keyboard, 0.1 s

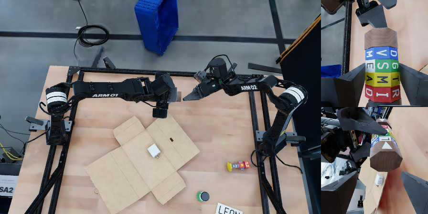R 121 874 402, -91 19 -37, 5 93 36, 64. L 46 877 414, 52 79 32, -7 41 -91, 44. Camera 992, 1 92 38, 100 -1 0

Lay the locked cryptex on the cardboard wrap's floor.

R> s13 i2 e1 l2 L> a6 f1 s15 k1 e3 j1 x44
